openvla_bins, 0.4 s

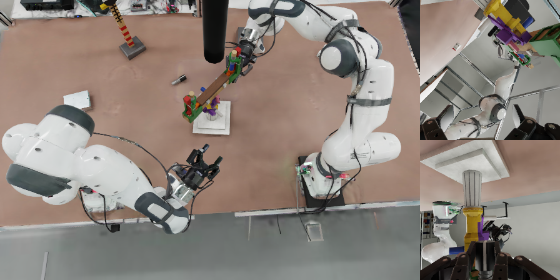R 105 -283 1075, -40 92 -3, 91 39 -13, 28. L 20 43 930, 62 -77 11, -60 -57 -55, 84. Camera 1164, 0 -29 -96

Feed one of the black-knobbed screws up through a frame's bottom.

139 140 124 131 119 107 1 128 128 128 128 128 128 255
